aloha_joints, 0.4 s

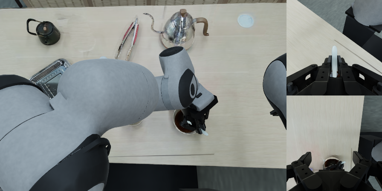R joints -8 -37 -11 -151 -8 114 33, 329 -367 298, -1 -1 -100, -100 0 1, 85. L joints -29 24 -18 -124 -44 132 83, 287 -216 88, -50 -38 -78, -64 77 3, 11. Camera 120 -10 894, 34 0 -94, -1 -100 0
[-0.503, 0.415, -0.313, -2.156, -0.770, 2.296, 1.451, 0.13, -0.132, -0.639, -0.186, -2.633, -0.137, 1.988, 0.568, 1.00]

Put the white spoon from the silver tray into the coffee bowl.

[-0.496, 0.419, -0.327, -2.155, -0.804, 2.314, 1.490, 0.00, -0.132, -0.641, -0.186, -2.634, -0.137, 1.988, 0.568, 1.00]
